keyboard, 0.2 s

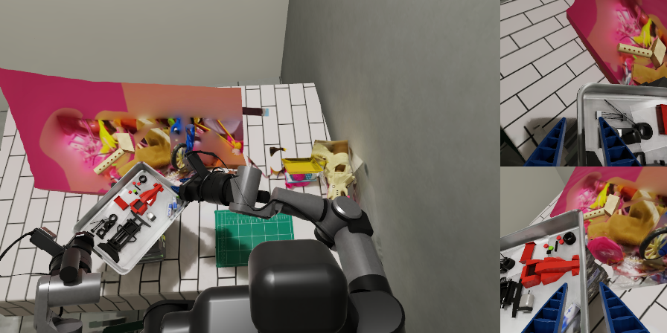R -228 979 405, -77 55 32, 57 37 73, 34. L -500 975 230, -41 72 56, 59 -26 77, 33. Camera 1285, 0 90 43, 100 0 0

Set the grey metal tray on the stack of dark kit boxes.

R> d2 r11 w4 L> a2 r12 s2
